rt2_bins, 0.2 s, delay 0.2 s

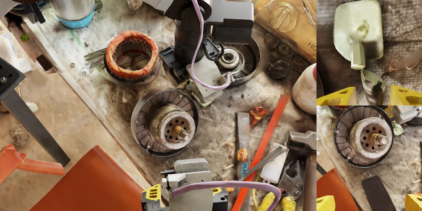R 5 -24 152, 61 53 -59, 66 -75 1, 61. L 236 114 21, -3 -5 -100, -93 36 1, 29. Camera -105 -70 693, 34 26 -90, 59 -81 -1

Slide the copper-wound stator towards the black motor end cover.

0 128 128 128 128 128 128 92 126 135 152 126 129 125 190
